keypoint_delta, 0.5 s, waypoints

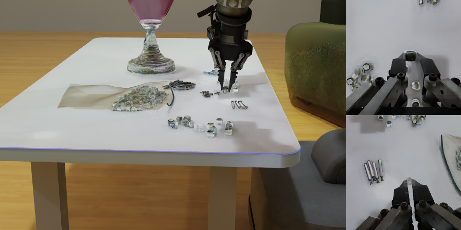R 115 279 1329, -21 69 -69, -98 -13 16, 8. L 119 288 1135, -3 93 36, 99 8 -14, 14. Camera 365, 0 30 96, 100 0 0

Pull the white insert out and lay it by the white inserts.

R506502589515548568530554568 L517532481496511458523516452
